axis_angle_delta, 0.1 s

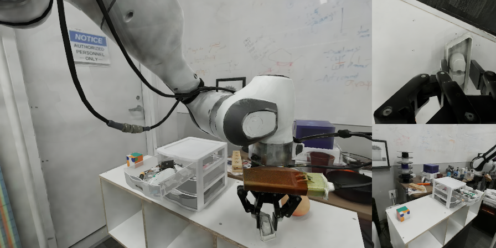R 638 -285 49, 3 0 -100, -41 91 -1, 34. Camera 224 -394 381, 75 63 -19, 64 -77 -5

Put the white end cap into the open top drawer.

position: -3.2 3.9 5.8; rotation: 0.01 0.35 -0.94 4.4; gripper: 0.0
